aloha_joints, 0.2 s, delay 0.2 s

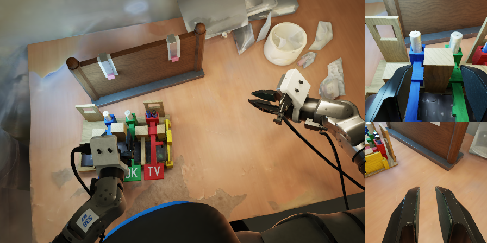R joints 16 -76 -6 1 65 -6 43, 261 -265 134, 71 56 -42, 62 -79 -1, 15. L joints -34 47 -48 -25 -60 20 47, 323 50 81, 87 -30 -40, -33 -95 1, 50. Camera 90 -14 687, 32 -14 -94, -40 -92 0
[-0.594, 0.825, -0.835, -0.429, -1.056, 0.343, 0.819, 0.61, 0.286, -1.328, -0.097, 0.022, 1.140, -0.107, 0.747, 0.19]

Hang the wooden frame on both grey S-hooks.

[-0.627, 0.784, -0.848, -0.344, -1.033, 0.336, 0.775, 0.61, 0.286, -1.326, -0.096, 0.025, 1.138, -0.110, 0.746, 0.19]
